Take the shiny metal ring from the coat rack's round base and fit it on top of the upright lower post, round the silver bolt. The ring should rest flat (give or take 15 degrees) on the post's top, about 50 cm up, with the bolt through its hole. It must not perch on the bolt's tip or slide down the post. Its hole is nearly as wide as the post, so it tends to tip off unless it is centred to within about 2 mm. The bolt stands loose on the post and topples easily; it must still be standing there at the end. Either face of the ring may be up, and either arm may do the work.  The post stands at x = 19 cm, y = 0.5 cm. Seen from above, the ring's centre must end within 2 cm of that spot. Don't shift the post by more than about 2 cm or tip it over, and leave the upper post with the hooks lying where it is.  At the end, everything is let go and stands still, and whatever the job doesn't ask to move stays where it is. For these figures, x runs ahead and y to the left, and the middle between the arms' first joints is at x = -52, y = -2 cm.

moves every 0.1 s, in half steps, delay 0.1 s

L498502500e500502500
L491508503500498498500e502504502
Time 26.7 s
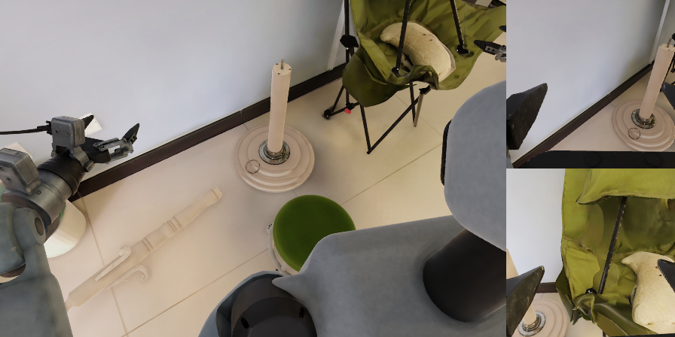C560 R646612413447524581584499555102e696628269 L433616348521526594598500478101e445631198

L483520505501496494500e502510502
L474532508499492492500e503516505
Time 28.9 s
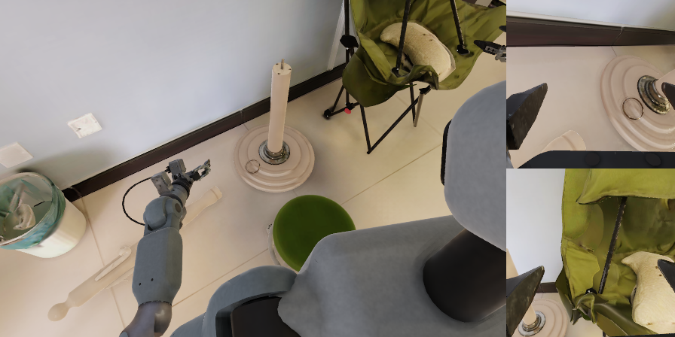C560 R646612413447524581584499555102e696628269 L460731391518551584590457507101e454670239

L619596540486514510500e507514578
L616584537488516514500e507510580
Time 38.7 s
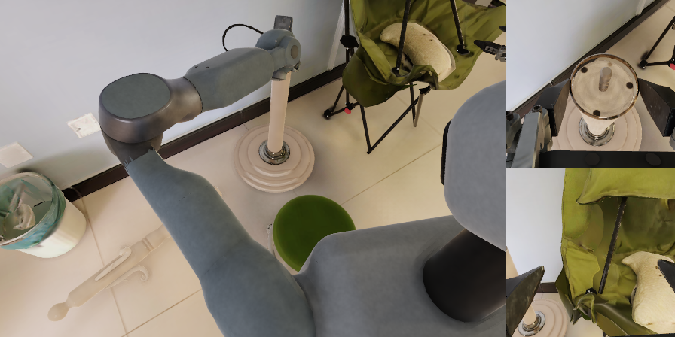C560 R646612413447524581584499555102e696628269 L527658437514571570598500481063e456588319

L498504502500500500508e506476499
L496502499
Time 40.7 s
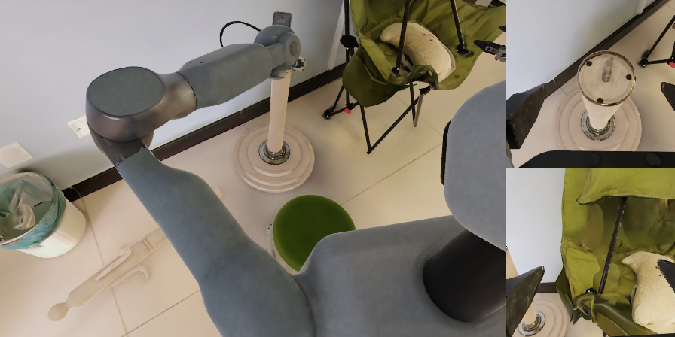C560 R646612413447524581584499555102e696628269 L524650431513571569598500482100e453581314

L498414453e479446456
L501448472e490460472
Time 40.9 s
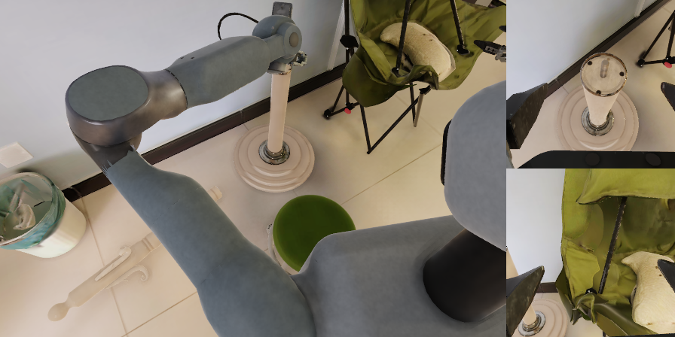C560 R646612413447524581584499555102e696628269 L524641426514571569598499482100e451576311

L500480490
L497506495
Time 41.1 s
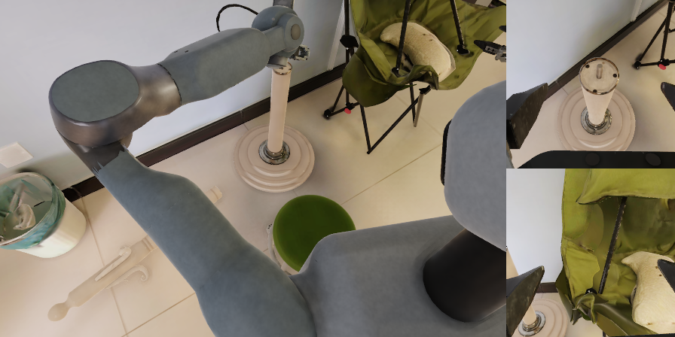C560 R646612413447524581584499555102e696628269 L524639425513570570598500481100e450574309

hold
hold
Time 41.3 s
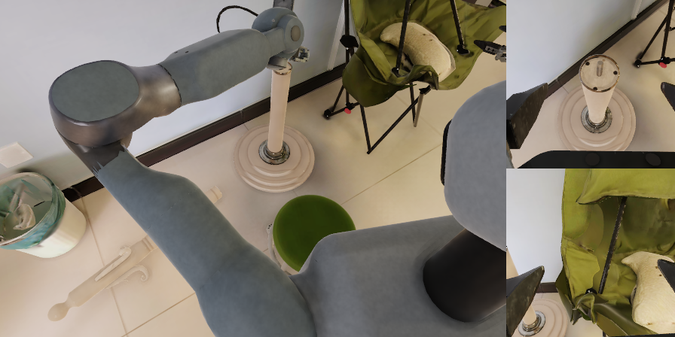C560 R646612413447524581584499555102e696628269 L524639425513570570598500481100e450574309

hold
hold
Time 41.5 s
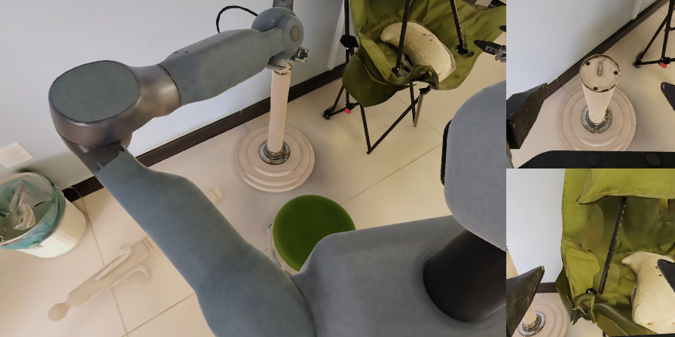C560 R646612413447524581584499555102e696628269 L524639425513570570598500481100e450574309

hold
hold
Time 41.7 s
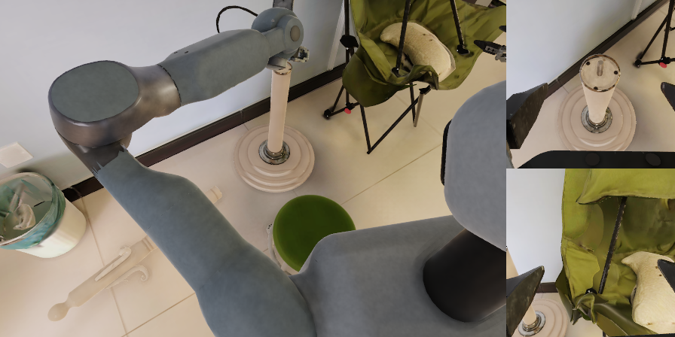C560 R646612413447524581584499555102e696628269 L524639425513570570598500481100e450574309

hold
hold
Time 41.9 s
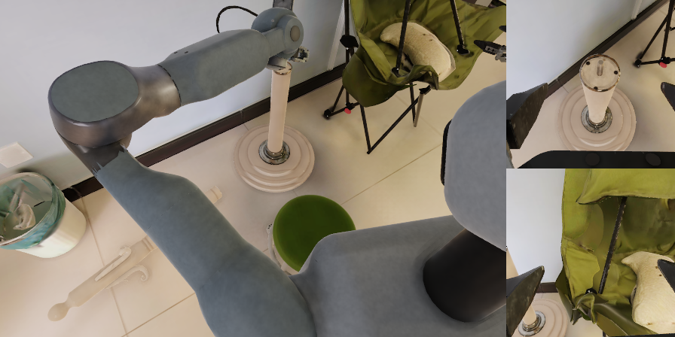C560 R646612413447524581584499555102e696628269 L524639425513570570598500481100e450574309

hold
hold
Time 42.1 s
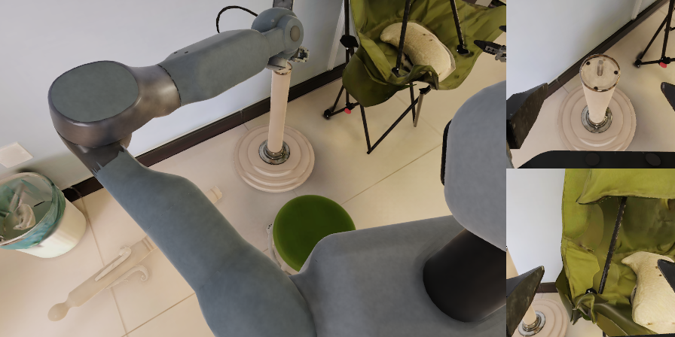C560 R646612413447524581584499555102e696628269 L524639425513570570598500481100e450574309

hold
hold
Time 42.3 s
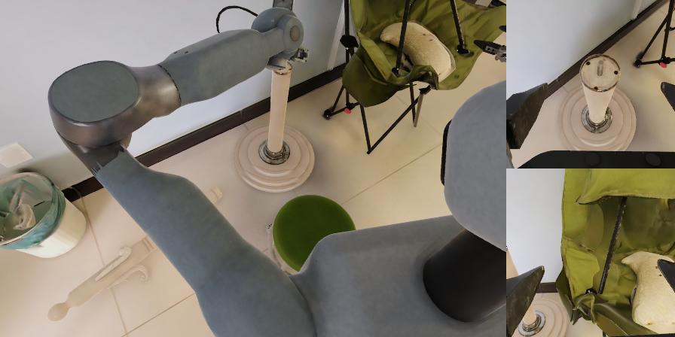C560 R646612413447524581584499555102e696628269 L524639425513570570598500481100e450574309

done
